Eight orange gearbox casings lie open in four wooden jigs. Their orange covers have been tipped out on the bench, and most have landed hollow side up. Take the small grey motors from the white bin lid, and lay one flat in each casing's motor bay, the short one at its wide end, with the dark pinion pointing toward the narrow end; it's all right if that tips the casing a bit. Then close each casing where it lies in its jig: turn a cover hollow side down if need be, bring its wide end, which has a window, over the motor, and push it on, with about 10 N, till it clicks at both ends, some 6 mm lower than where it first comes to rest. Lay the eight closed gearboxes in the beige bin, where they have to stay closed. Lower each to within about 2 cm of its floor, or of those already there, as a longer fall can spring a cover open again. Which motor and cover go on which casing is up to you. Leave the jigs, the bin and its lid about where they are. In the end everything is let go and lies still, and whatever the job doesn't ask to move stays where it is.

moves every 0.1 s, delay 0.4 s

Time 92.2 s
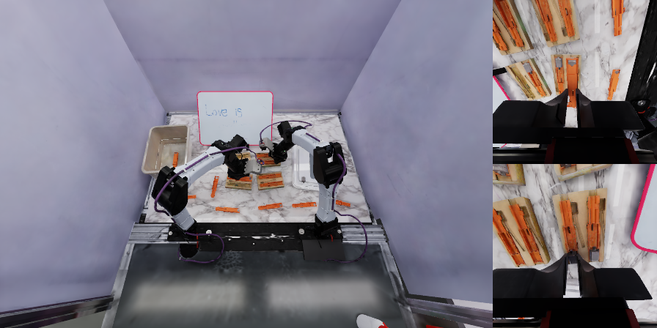C560 R538732388454589497501504600020 L491713354543590495488501401018

R498496501
R498496501
R498496501
R498496501
R498496502
R498497502
R498497502
R498497502501500501517 L492496503500496501490
R498497502501500501517 L485491506501493502490
R498497502501500501516 L466479513502483503490
R498497501 L450467517503475504490
R498493500 L435453522505467506490
R498489500 L428445525506462507490
R499478499 L425446523505461508490
R499469498 L423451519503460509490
R503468494496507498500 L422456517501460510490
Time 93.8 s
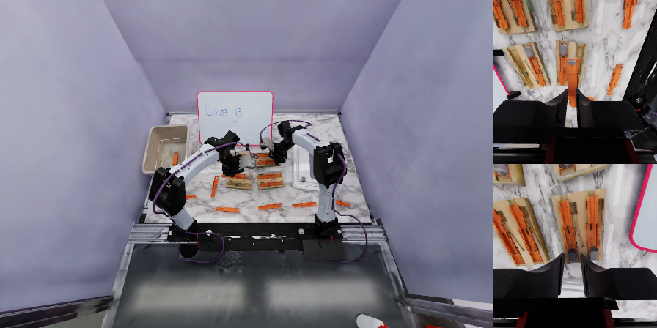C560 R538731388453588497501503600035 L482710358542591501502500400018

R506471491492515496500 L422457516501459510490
R514484484485530492527 L420466517501458510490
R521496479479543488527 L418478518500456509490
R528505476475554484519 L415495519499454509490
R531508477474561482500 L414501521500453509490
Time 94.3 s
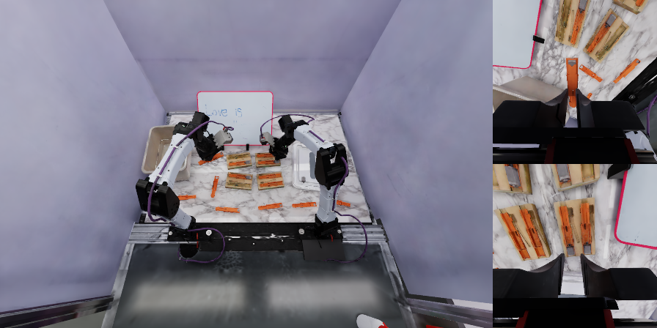C560 R537721390452588500503501600035 L455689370530591527548510413018

R533508478476566482500 L414503525502452509490
R534507478478568481500 L413501529505452510490
R534507477481570481500 L417504531507454510490
R534509473482570480500 L420509529507456510490
R534512472484571480500 L436527521506465509490
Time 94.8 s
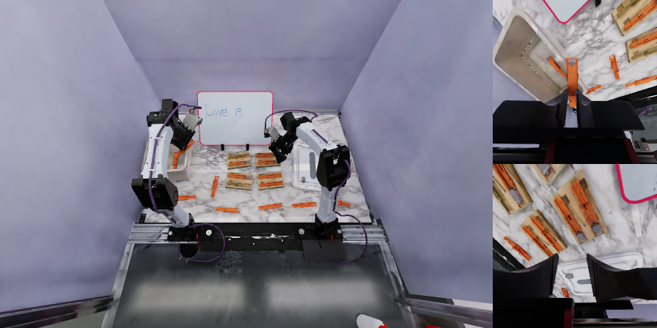C560 R543717384463593501550519584062 L424683378506593537585515449018

R534512473486571480500 L448542516506474508490
R534513473490572480500 L463560509505483507490
R535512474493572479500 L471572506505490507490
R535511474496572478500 L474570508507493507490
R535511477498572478500 L475564512509495508490
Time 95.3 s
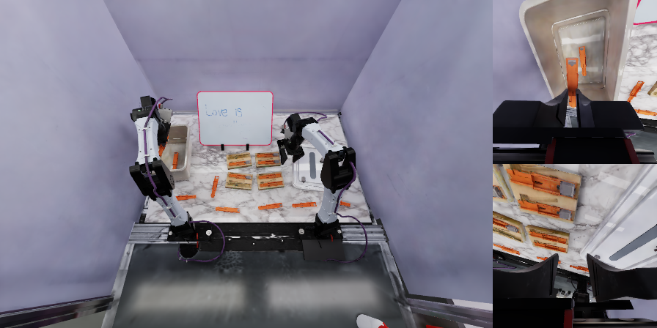C560 R553716377482598504597517520062 L396691386482592535597522494018

R536512477501572477500 L476546516510496508490
R537512476503572477500 L478538517509497508490
R538513475506570476500 L483524514507498507490
R539512475508569475500 L486515511506498507490
R537518478507560477500 L489505508504499506490
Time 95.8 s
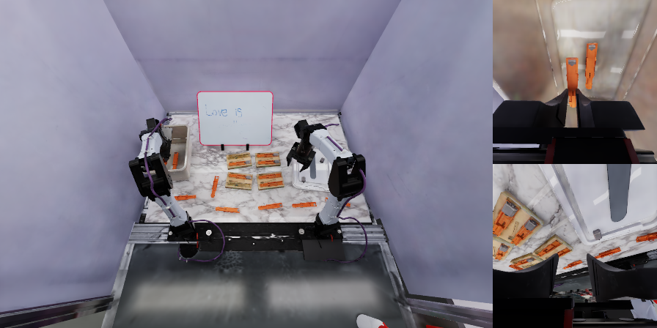C560 R562716369502600504581500442062 L390720383479593530598521503018

R534523482506551478500 L490502506503498505490
R529533487503535482500 L492501502501498505490
R524539491501522485500 L492502500501498504490
R519538495500512489500 L493502500500498504490
R516536499500506490500 L493502499500498504490
